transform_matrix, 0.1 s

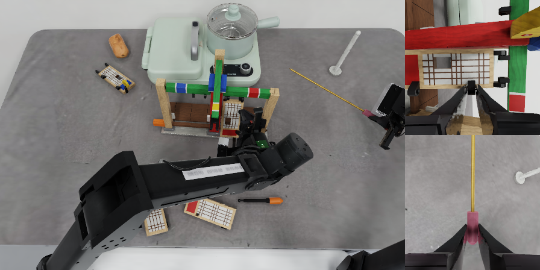R 387 -436 119, 53 19 -83, 77 -52 38, 14. L 371 -97 138, 95 19 -26, 26 -2 96, 10. Camera -2 -1 702, 49 1 -87, 1 -100 0
right matrix: 0.356 0.769 0.531 0.387 0.835 -0.517 0.189 -0.436 0.420 0.376 -0.826 0.119; gripper: 0.014
left matrix: -0.179 0.264 0.948 0.371 0.982 -0.019 0.190 -0.097 0.068 0.964 -0.255 0.138; gripper: 0.010

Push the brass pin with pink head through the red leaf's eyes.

right matrix: 0.003 0.757 0.654 0.374 0.961 -0.183 0.207 -0.450 0.276 0.628 -0.728 0.162; gripper: 0.000
left matrix: -0.178 0.264 0.948 0.371 0.982 -0.019 0.190 -0.097 0.068 0.964 -0.256 0.137; gripper: 0.000
